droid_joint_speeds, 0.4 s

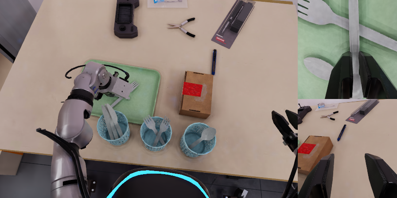R joints -2 -58 -48 -10 59 59 31, 297 -310 182, 90 30 -33, 24 -95 -20, 40. L joints -81 36 -64 70 7 -18 -70, 372 180 15, 8 -12 -99, -97 23 -10, 11. Camera 96 15 669, 38 5 -92, 12 -99 0

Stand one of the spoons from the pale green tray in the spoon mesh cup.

[0.00, 0.00, 0.00, 0.00, 0.00, 0.00, 0.00, 0.51, -0.03, 0.08, -0.01, -0.15, -0.03, 0.07, -0.06, 1.00]
